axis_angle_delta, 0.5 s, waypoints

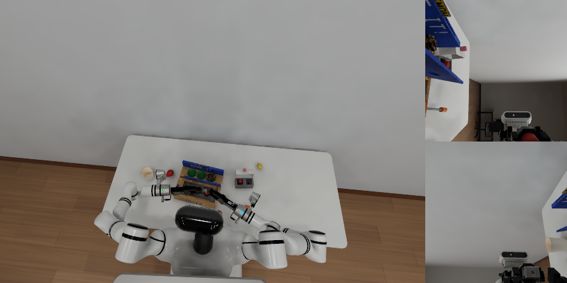R 266 -26 263, 52 86 0, 1 0 -100, 41. L 280 46 259, 7 -100 -1, 0 -1 100, 32. Camera -112 -28 1396, 51 1 -86, 4 -100 1

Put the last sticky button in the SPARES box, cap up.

right position: -2.2 4.0 -8.2; rotation: -0.96 -0.15 0.25 32.0; gripper: 4.3
left position: 3.9 8.3 -3.7; rotation: 0.99 -0.11 -0.09 33.5; gripper: 2.1
